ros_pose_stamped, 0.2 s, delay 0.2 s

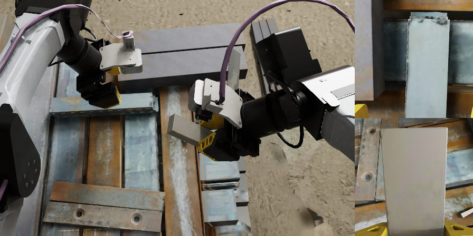R 333 -32 185, 5 73 -68, 100 -9 -2, 32. L 505 147 83, 8 -41 -91, -99 -13 -2, 67. Camera 48 9 735, 50 1 -86, 1 -100 0
right_pose: {position: {x: 0.3331, y: -0.0316, z: 0.1852}, orientation: {x: -0.679, y: -0.616, z: -0.290, w: 0.275}}
right_gripper: {position: 0.0319}
left_pose: {position: {x: 0.5055, y: 0.1474, z: 0.0828}, orientation: {x: 0.732, y: -0.646, z: 0.170, w: 0.133}}
left_gripper: {position: 0.0672}

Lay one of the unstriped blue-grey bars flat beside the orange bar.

right_pose: {position: {x: 0.3331, y: -0.0315, z: 0.1854}, orientation: {x: -0.679, y: -0.616, z: -0.290, w: 0.275}}
right_gripper: {position: 0.0000}
left_pose: {position: {x: 0.4974, y: 0.1794, z: 0.0598}, orientation: {x: 0.717, y: -0.657, z: 0.166, w: 0.163}}
left_gripper: {position: 0.0676}
